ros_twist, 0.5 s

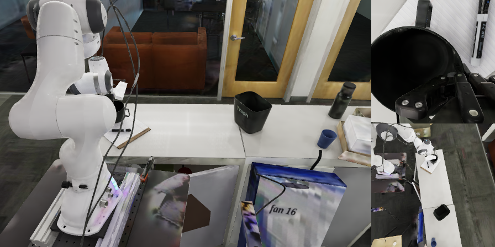R 539 183 86, 3 1 -100, -99 -16 -3, 5. Camera -440 -385 912, 76 12 -64, 15 -99 0

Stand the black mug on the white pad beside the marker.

twist: {linear: {x: 0.000, y: 0.001, z: -0.011}, angular: {x: 0.00, y: 0.00, z: 0.00}}
gripper: {position: 0.000}
